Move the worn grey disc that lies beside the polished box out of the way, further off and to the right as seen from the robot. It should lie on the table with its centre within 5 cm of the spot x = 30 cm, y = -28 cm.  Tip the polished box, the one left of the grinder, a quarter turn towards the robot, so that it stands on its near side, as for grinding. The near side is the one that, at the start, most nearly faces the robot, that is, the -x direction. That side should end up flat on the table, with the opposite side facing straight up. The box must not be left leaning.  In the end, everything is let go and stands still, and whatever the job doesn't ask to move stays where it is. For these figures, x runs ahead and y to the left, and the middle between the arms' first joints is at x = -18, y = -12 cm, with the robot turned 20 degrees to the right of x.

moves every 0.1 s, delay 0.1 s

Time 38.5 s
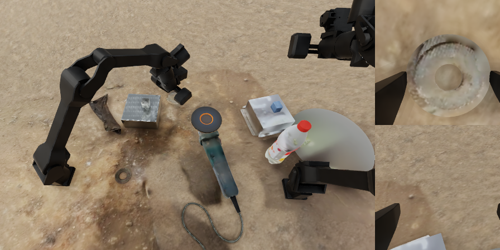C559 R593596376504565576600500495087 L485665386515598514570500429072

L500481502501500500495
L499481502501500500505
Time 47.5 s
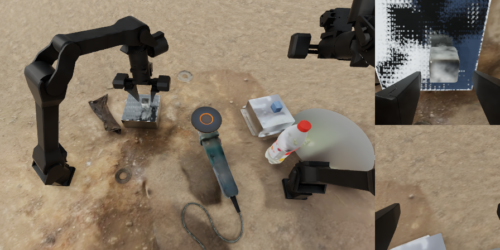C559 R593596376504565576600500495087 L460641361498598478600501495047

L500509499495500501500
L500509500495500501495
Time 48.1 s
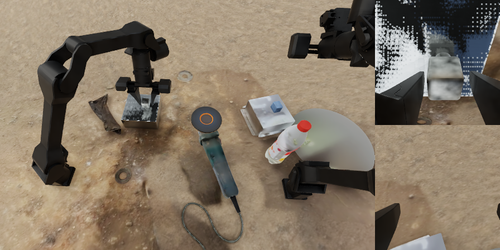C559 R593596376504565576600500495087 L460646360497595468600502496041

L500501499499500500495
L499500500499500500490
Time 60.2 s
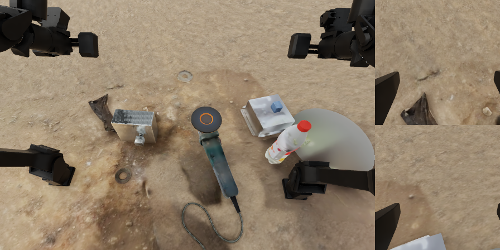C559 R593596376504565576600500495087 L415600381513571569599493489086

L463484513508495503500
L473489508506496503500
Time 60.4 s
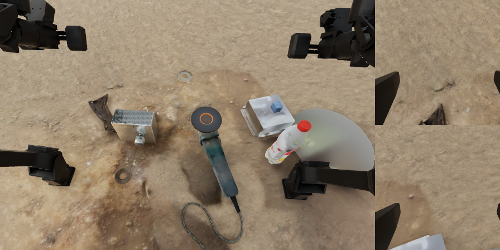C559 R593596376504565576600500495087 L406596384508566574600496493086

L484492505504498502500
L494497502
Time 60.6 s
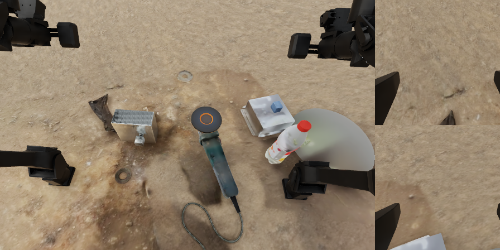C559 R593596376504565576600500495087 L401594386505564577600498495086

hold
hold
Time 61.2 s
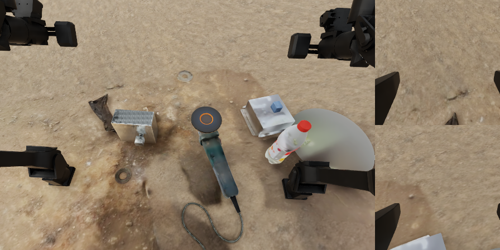C559 R593596376504565576600500495087 L400594386505563577600498495086

hold
hold
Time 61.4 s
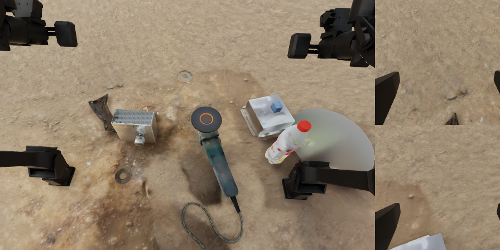C559 R593596376504565576600500495087 L400594386505563577600498495086

hold
hold
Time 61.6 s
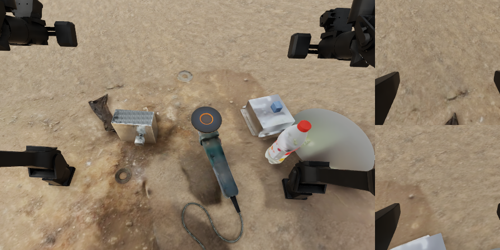C559 R593596376504565576600500495087 L400594386505563577600498495086

hold
hold
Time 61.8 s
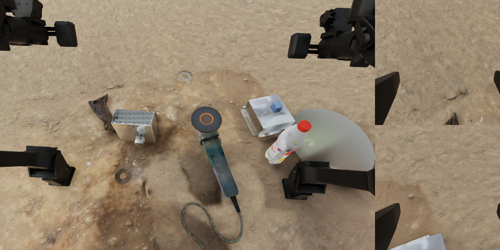C559 R593596376504565576600500495087 L400594386505563577600498495086

hold
hold
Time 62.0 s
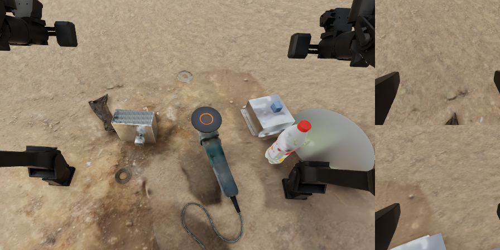C559 R593596376504565576600500495087 L400594386505563577600498495086

done
